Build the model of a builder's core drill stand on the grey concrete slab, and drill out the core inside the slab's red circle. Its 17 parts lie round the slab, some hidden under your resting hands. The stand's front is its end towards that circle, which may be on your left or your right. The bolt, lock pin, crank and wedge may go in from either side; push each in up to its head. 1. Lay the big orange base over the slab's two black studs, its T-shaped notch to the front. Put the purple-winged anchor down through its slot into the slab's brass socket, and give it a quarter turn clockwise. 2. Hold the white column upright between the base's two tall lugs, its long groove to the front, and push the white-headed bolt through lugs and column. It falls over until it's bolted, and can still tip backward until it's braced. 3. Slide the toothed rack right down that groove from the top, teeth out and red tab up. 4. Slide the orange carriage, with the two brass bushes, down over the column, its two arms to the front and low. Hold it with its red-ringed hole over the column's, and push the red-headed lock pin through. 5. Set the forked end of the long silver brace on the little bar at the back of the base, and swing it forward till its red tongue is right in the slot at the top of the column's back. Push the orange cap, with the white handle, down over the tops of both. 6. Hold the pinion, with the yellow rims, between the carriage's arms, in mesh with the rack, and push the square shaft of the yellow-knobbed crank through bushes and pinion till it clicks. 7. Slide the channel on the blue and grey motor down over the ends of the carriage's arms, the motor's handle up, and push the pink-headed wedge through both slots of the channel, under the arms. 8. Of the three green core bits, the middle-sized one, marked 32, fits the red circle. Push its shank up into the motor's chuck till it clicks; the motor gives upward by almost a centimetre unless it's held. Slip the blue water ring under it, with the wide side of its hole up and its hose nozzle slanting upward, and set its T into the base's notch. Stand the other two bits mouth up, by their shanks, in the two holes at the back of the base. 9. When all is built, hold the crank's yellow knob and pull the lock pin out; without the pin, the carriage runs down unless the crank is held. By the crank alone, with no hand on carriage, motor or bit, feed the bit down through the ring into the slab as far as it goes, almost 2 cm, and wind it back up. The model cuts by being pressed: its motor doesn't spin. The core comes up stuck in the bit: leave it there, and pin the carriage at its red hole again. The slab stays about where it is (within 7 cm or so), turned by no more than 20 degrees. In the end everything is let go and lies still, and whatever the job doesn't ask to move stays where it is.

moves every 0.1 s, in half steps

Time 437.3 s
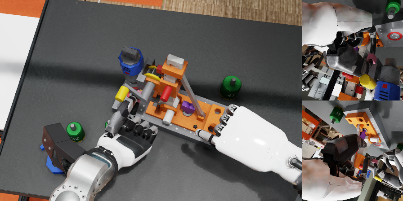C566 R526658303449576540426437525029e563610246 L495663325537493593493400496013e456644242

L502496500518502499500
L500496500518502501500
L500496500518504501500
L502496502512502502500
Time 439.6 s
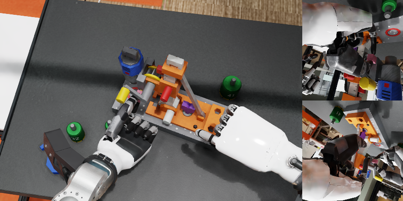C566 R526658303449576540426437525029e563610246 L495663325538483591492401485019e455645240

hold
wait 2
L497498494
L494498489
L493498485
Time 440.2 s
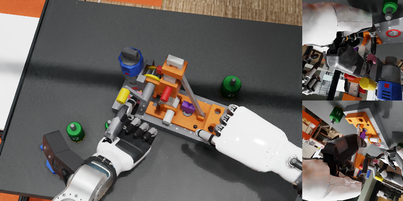C566 R526658303449576540426437525029e563610246 L495663324538484591492401486019e454645239

L493498485
L491496485
L491496485
L494496489502500502478
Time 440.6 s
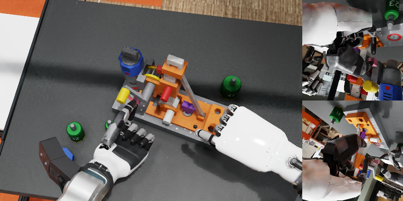C566 R526658303449576540426437525029e563610246 L494664322538485591492401487015e453645237

L499494496502502500478
L500492500504502499495
L500494500
L500492502
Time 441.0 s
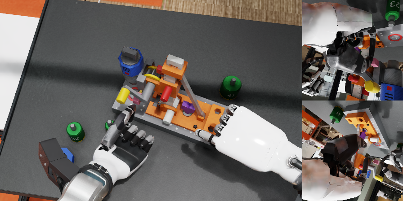C566 R526658303449576540426437525029e563610246 L494664321539484591493401486000e453645236

L498494502
L498496500
L500496500
hold
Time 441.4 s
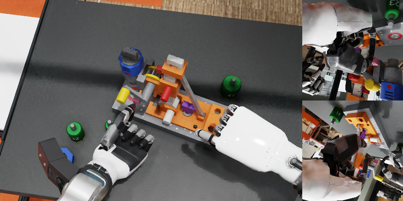C566 R526658303449576540426437525029e563610246 L494663321539483591492401485000e453645236

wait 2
L501500504
L503500508
L506500509
L506502509
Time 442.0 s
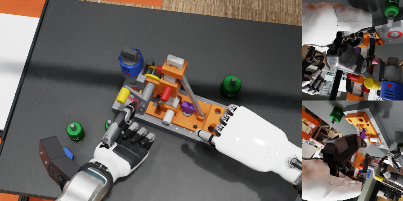C566 R526658303449576540426437525029e563610246 L494663322539483590492402485000e453645237

L504502510
L504502512
L504500512
L504502512
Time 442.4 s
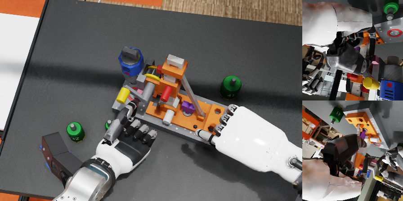C566 R526658303449576540426437525029e563610246 L495663324540483590492402484000e454645239

L503502508
L501502504
hold
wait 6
L497502494
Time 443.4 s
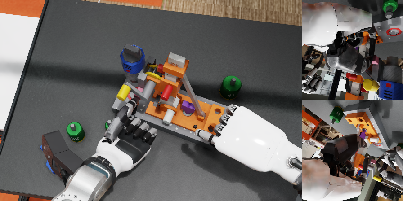C566 R526658303449576540426437525029e563610246 L495663324539482590492402484000e454645239

L494502487
L493502481
L492496479
L490494477503502504500
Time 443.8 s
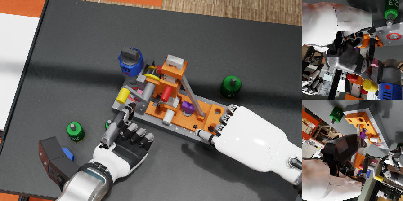C566 R526658303449576540426437525029e563610246 L493664322538484591492401486000e453645236

L490492475503502506500
L483490472509508517500
L479488469515514528500
L479488471520520537540
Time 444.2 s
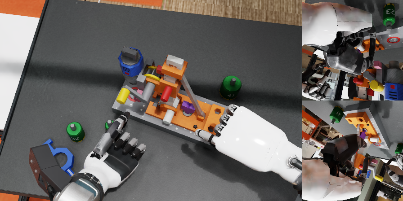C566 R526658303449576540426437525029e563610246 L490663317545485588502402482006e448644233

L476488480521520539540
L481488485520522537539
L480492487518520538519
L474496490518518538510
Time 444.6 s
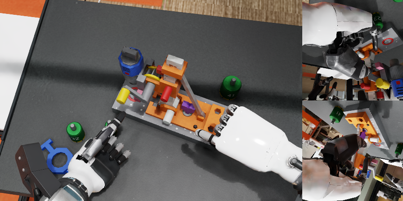C566 R526658303449576540426437525030e563610246 L487662314559487580520406471046e440642232

L474498490519520539500
L472498492519520539500
L471500495519520539500
L471500497519518539500
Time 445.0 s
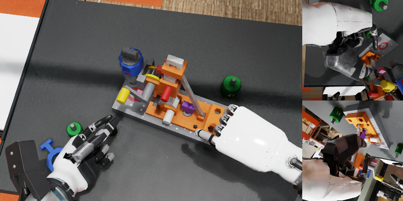C566 R526658303449576540426437525030e563610246 L482662313570494571535416458046e433639233

L469502497519518539500
L469502497519520539500
L467504497519520539500
L465506500517520540500
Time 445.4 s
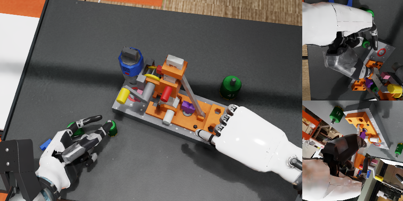C566 R526658303449576540426437525030e563610246 L478663312579504561546430445046e427636235

L464506502517518540500
L462508502515518542500
L460508505515518542500
L458508505515518544500
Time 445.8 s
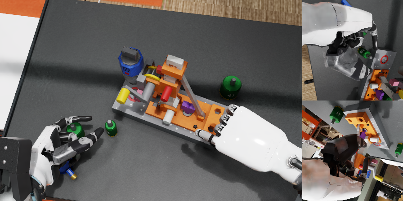C566 R526658303449576540426437525030e563610246 L474665312584518552552446434046e422631237

L458508505515518544500
L459510507515518544500
L459508507515520542500
L457508507513520544500
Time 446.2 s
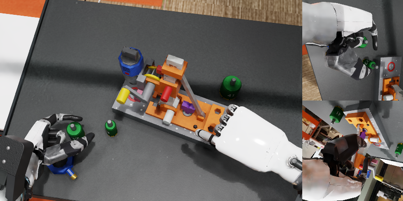C566 R526658303449576540426437525030e563610246 L469667311584534543554463424046e419627239

L455508509513518544500
L455510509513518544500
L455510509513518544500
L455510511514518546500
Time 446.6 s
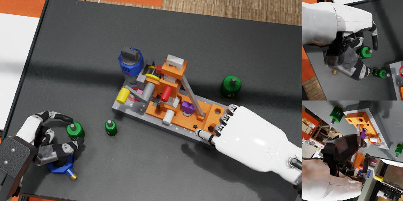C566 R526658303449576540426437525030e563610246 L464670311579551534550479416046e416623241

L457510511512518547500
L462514512511516543500
L464518514510514539500
L470516515510510533500
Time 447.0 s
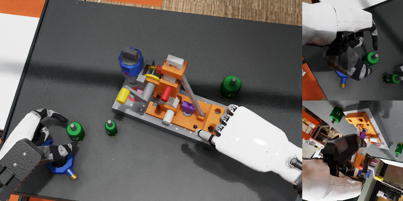C566 R526658303449576540426437525030e563610246 L461673311570565528543493410046e416621244

L474512514508504523500
L480510513507500515500
L483508517506498509500
L485508519505498507500
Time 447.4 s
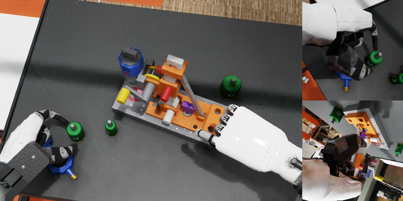C566 R526658303449576540426437525030e563610246 L461677311567570527541496409046e417622245

L485506519505498507500
L484500515505498507500
L484494515507498505500
L484492513507498505500
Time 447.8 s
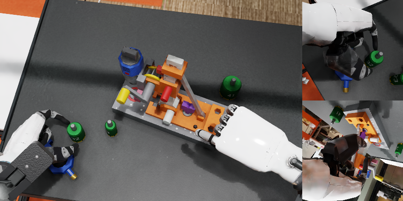C566 R526658303449576540426437525030e563610246 L461678312566570527541497409046e417623246

L484492513505498505500
L482492513505498505500
L484492513505498503500
L486490512505498503500
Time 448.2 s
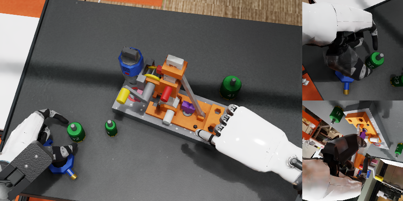C566 R526658303449576540426437525030e563610246 L460678313565571528541498409046e417623246

L489492510
L493496505
L496498503
hold
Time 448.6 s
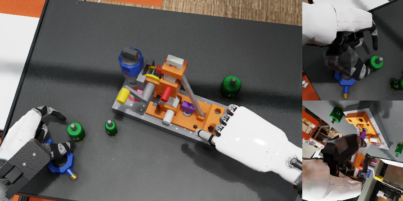C566 R526658303449576540426437525030e563610246 L459677313565571529542499409046e417623246

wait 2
L506516501
L513530504
L517538505
L519536505
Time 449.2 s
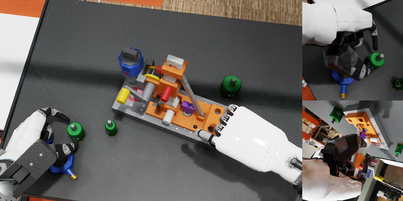C566 R526658303449576540426437525030e563610246 L461681314564571529542499409046e420626246

L515526504
L512518500
L508508499
L510502498
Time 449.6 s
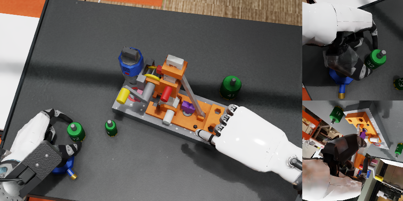C566 R526658303449576540426437525030e563610246 L461684315563572529542500409046e421628247

L510502498500500498486
L512502500500500498486
L508502501500500498460
L504502499500500500465
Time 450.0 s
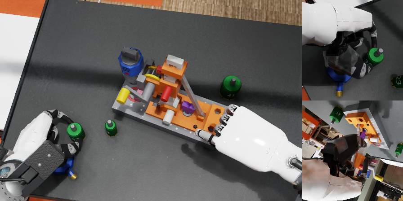C566 R526658303449576540426437525030e563610246 L462684315564571529542499409030e422628247

L502502498500500500477
L502502498500500500477
L502502498500500500477
L502484498
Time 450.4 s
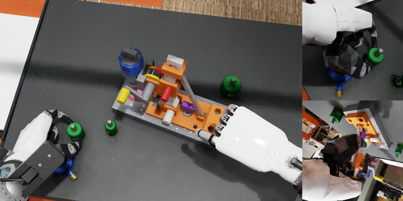C566 R526658303449576540426437525030e563610246 L462684315564571530542500409030e422628247

L502466498
L502452498
L502444502
L502462502
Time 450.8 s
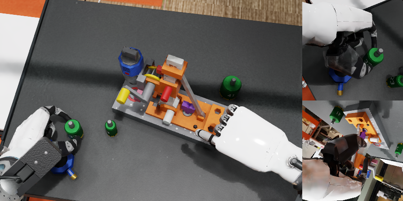C566 R526658303449576540426437525030e563610246 L463677314564572529541500409030e419625247

L502480502
L498494502
L497494505
L499494504
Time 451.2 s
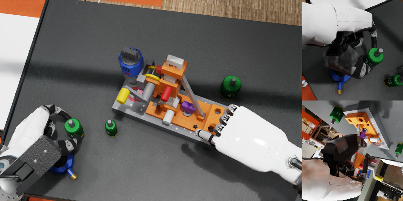C566 R526658303449576540426437525030e563610246 L463676314564571529542499409030e419624247

L499494504
L498496502
hold
hold
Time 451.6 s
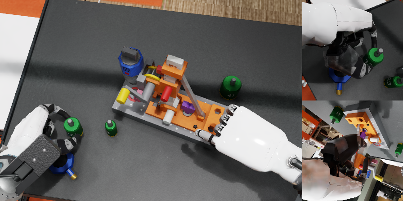C566 R526658303449576540426437525030e563610246 L463676315564571529542499409030e419624248

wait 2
L518492523504510497490
L536484545506520497490
L534488545506520499490
L539500540500522500490
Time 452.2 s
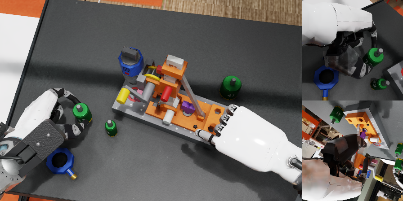C566 R526658303449576540426437525030e563610246 L468673322568568526534501406030e421624253

L550504542498526500490
L543504538498522500490
L541510530496520503490
L541510526496518503490
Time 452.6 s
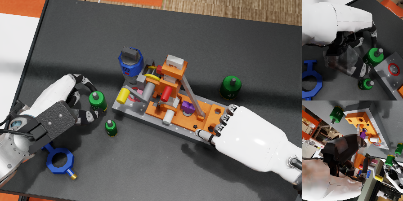C566 R526658303449576540426437525030e563610246 L476673328572568516522500402030e427625260

L545508529496520503490
L534510523496514503490
L527512518497510505490
L524510512499506504490
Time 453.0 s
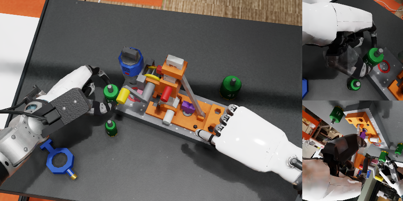C566 R526658303449576540426437525030e563610246 L482674332572568509515498401030e433625265

L522506511501506504490
L517504507
L517502507
L517502507
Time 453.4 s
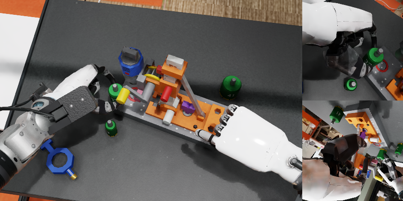C566 R526658303449576540426437525030e563610246 L484675333572569508514497401030e436626267

L522504509
L522504509
L515502508
L509498507
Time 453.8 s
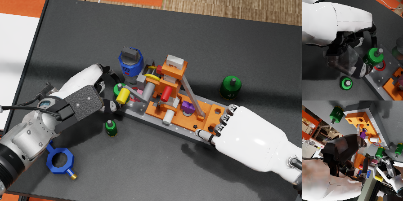C566 R526658303449576540426437525030e563610246 L486677334572569508514497401030e438626268

L507496505
L511494502
L511494502
L511494502
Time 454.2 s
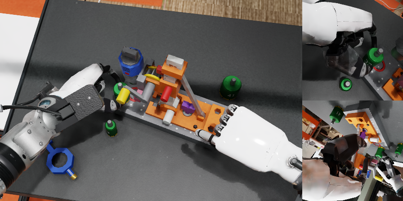C566 R526658303449576540426437525030e563610246 L486676334572569508513498401030e438626268

L508496501
L504498499
hold
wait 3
L507504503
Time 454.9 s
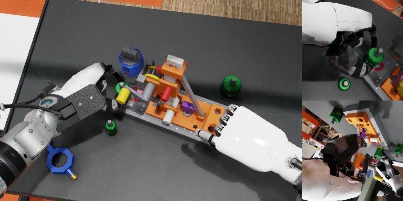C566 R526658303449576540426437525030e563610246 L487676334572569508512498401030e439626269

L513510506
L515510508
L513506508
L513502508
